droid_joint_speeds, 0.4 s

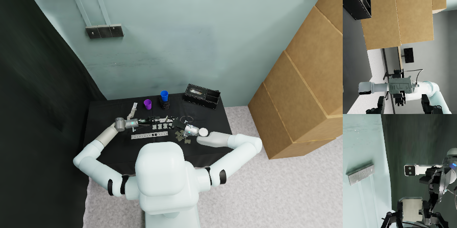R joints 77 61 -113 -106 -112 33 -6, 438 -35 242, 49 87 4, -87 49 -2, 30. L joints -62 50 79 -82 -134 49 -29, 442 34 256, 8 -99 -7, -9 -8 99, 60. Camera -177 -25 1336, 52 -3 -85, -10 -100 -2

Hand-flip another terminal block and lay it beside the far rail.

[-0.06, -0.07, 0.02, 0.06, -0.01, 0.11, 0.03, 0.67, 0.00, 0.00, 0.04, -0.05, -0.12, -0.06, 0.04, 0.15]
